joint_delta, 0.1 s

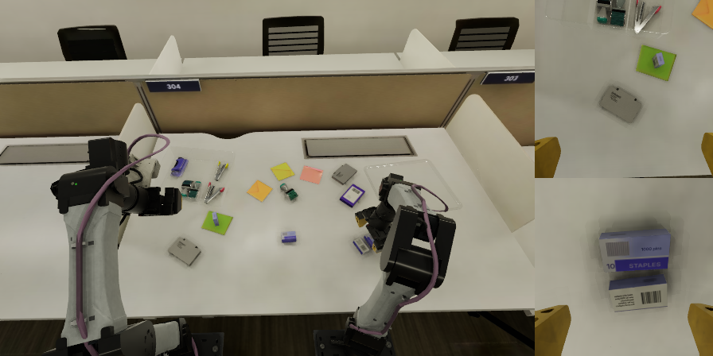R joints -21 107 73 -59 -4 52, 302 -336 56, -3 9 -100, -96 -29 0, 79. L joints 12 78 98 -83 7 10, 277 271 314, 45 -2 -89, 0 -100 3, 91. Camera -82 -7 858, 62 0 -78, -2 -100 -2

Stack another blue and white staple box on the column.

R487494498528536463501 L500500500500500500501
